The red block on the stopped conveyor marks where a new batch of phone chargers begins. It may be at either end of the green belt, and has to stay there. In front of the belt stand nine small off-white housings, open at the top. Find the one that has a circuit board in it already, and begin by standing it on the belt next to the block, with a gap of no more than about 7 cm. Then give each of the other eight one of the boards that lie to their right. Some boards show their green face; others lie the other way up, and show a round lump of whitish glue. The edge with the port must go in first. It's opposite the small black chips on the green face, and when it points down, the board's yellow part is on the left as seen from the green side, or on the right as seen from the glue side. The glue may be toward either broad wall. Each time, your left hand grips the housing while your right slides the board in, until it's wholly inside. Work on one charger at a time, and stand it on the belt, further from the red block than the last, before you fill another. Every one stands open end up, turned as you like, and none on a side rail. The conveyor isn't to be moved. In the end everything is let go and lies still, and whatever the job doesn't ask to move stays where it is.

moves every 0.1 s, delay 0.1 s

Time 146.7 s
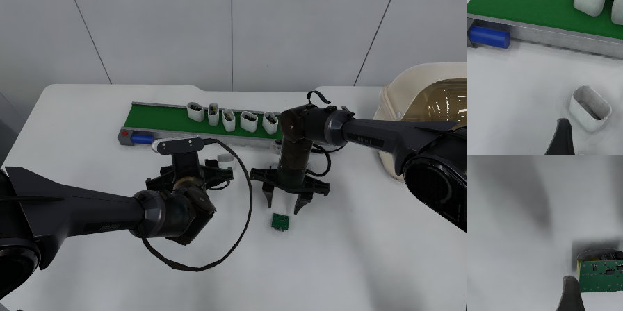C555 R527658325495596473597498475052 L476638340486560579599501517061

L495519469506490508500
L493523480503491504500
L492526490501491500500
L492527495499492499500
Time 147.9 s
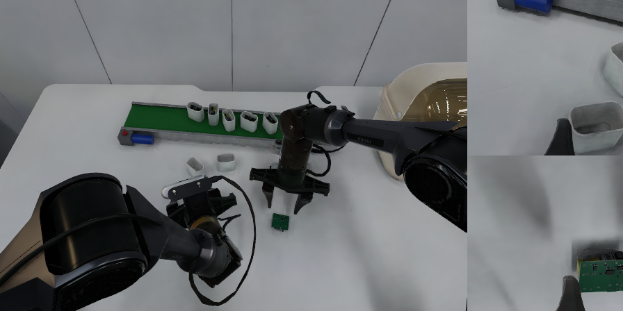C555 R527658325495596473597498475052 L474651332466551579593503538061

L498510500
L499508500
L499508499
L499508499
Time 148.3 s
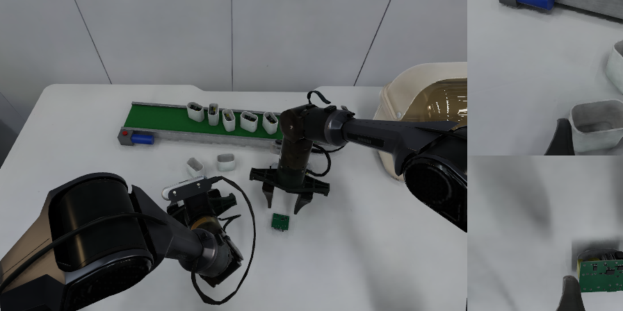C555 R527658325495596473597498475052 L474652332466551579592502539061

L498508499
L498508499
L498508499
L498508499
L498508499
L499507499
L499505499
L499503499
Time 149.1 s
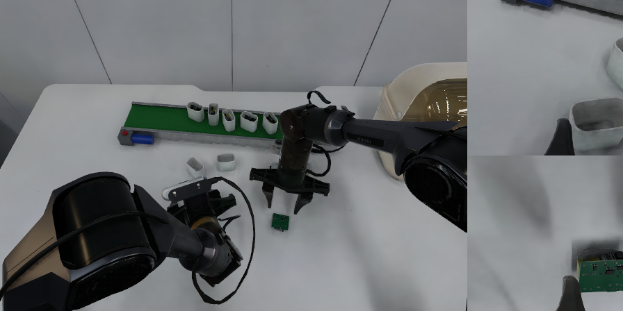C555 R527658325495596473597498475052 L474654332466552578592503539061

L499503499
L499502499
L499502499
L499502499
L499502499
L499502499
L499502499
hold
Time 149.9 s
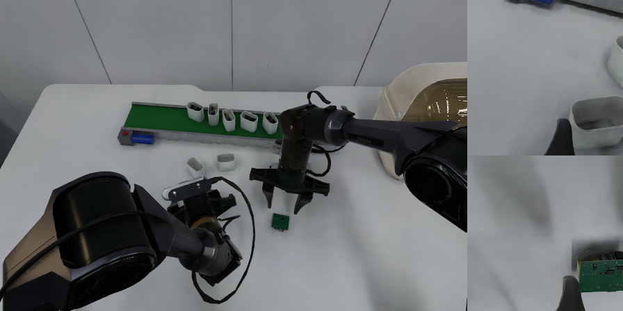C555 R527658325495596473597498475052 L474654332466552578592503539061

hold
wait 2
R500507498500498500500 L498508504499499500500
R499514497501496500500 L496515508499498499500
R499522495501496500500 L494524513500497499500
